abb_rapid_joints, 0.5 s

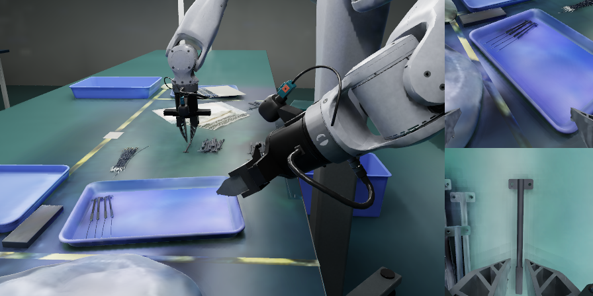R joints 15 -86 -68 -80 82 21 28, 419 -99 24, -1 0 -100, 100 0 -1, 10. L joints 29 28 18 -91 -73 -19 -47, 238 503 162, 69 -40 -61, -47 -88 4, 83. Camera 221 1009 398, 8 -94 -34, -100 -8 -1
T_ROB_R: MoveAbsJ [14.6,-85.7,-68.1,-80.3,81.5,21.0,27.6], vmax, fine, tool0;
T_ROB_R: g_MoveTo 9.6;
T_ROB_L: MoveAbsJ [28.5,28.2,17.6,-90.9,-72.7,-19.0,-47.4], vmax, fine, tool0;
T_ROB_L: g_MoveTo 82.6;

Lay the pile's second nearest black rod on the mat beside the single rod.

T_ROB_R: MoveAbsJ [24.0,-81.9,-67.7,-91.2,83.1,23.2,25.9], vmax, fine, tool0;
T_ROB_R: g_MoveTo 8.8;
